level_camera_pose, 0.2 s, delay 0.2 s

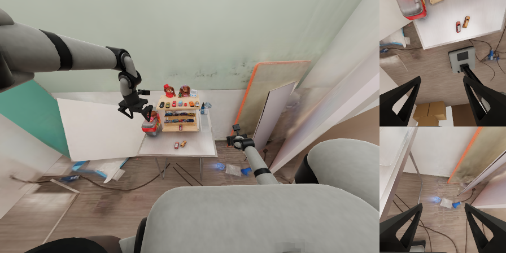R 342 629 520, 14 68 72, 98 -22 2, 89. L -240 325 398, 0 100 0, 97 0 -23, 89. Base. Camera 693, 0 69 72, 100 0 0
R586657380514568572598478502089 L440581349500600500597500477089 B500500500

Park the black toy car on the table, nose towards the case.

B520495500
